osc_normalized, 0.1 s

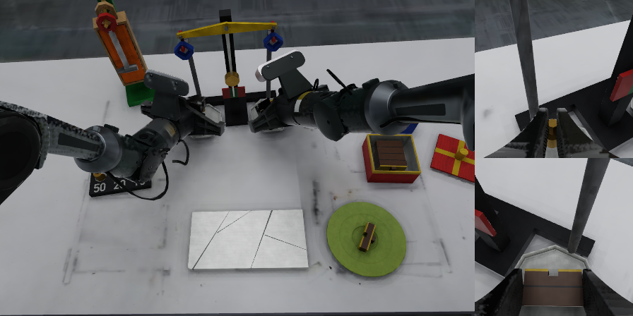R 454 -47 48, 64 36 -68, 48 -88 -1, 46. L 463 98 64, 83 -36 -42, -40 -92 0, 7. Camera 17 -2 569, 52 5 -85, -2 -100 -7

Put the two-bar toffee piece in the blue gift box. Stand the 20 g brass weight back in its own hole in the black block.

[-0.012, -0.054, 0.031, -0.006, 0.023, -0.030, 0.28, -0.011, 0.009, 0.027, -0.005, -0.017, 0.006, 1.00]
